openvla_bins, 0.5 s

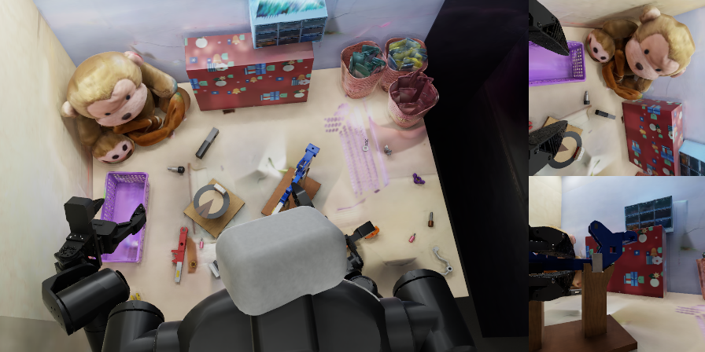R 82 32 1210, -47 -82 33, 2 36 93, 18. L -346 61 1085, 14 -52 84, 99 13 -9, 92. Camera 1266, -2 -35 -93

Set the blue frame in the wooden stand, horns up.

129 128 129 127 128 128 0 136 125 132 130 129 127 145
